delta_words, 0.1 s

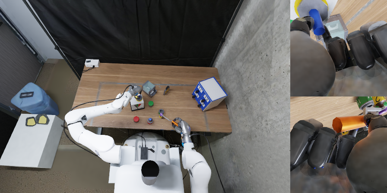R 250 1212 410, -58 65 49, -59 7 -80, 16, tips -53 -152 225, -52 -176 224, -27 -140 130, -8 -146 122, 9 -152 116. L -38 1148 619, 0 100 0, 11 0 99, 15, tips -56 159 215, -57 184 216, -28 152 127, -8 157 118, 9 162 111. Camera 1314, 1 88 47, 100 -1 0

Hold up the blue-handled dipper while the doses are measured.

R right 0 close 16t500501500i500500500 L left 1 down 5 near 1 tipaway 0 close 15t500499500i500499500
